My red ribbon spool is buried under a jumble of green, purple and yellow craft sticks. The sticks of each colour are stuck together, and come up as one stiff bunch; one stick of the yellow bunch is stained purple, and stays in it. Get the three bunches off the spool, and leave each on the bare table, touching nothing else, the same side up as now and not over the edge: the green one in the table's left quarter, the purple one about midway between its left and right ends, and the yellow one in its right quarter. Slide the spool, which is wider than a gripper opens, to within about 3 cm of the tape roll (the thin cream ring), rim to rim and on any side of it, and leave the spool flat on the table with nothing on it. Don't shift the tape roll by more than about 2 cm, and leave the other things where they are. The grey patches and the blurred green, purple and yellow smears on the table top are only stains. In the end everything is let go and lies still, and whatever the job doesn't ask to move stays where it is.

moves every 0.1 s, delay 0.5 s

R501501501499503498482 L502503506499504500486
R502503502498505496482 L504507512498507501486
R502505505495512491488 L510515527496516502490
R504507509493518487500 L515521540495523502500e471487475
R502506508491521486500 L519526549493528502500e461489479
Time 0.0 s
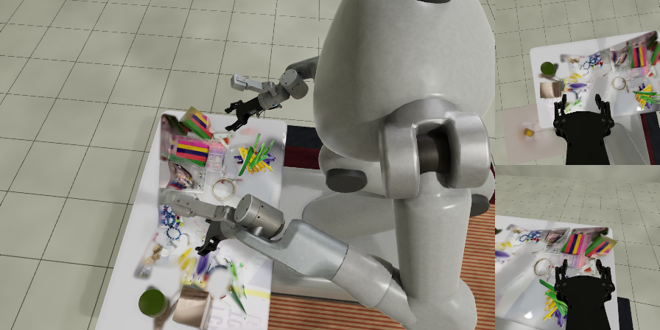C559 R483732430419558495494501600070e609660433 L473712320449585515526499597069e576659273

R503507509491522484500e481510478 L518528551492531503500
R502507509491523484500e475511479 L519528555492532503500
R501506509492522484500 L518528554492532503500
R501507507491523484500 L517527556493532503500
R502508507490523484500 L516527556493532503500
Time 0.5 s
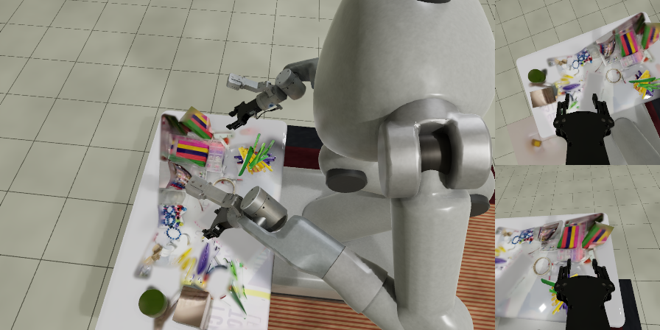C559 R486736432428569503511507599052e608661427 L477717331450584522545503589056e570656266

R502509507490523485500e460508495 L516526557493531503500
R502508510491523484500 L516526557493531504500
R501508511492521484500 L517526557493532504500
R499506509492519486500 L517527556493532504500
R499504506495514491500 L514524552493529504500
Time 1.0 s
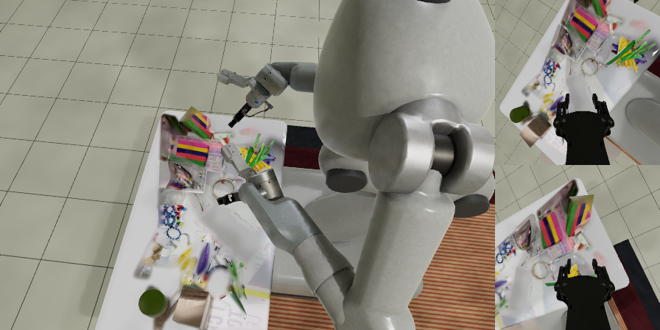C559 R490742437460591515556511582052e592666411 L489734361464586536588517545056e547656270

R498502504497509494500 L513522548494527503500
R499502501498504497500e495502513 L508515535496519503500
R498500501e502503517 L504510522497512502500
R501500504 L503505509498506501500
R502501502 L500501503
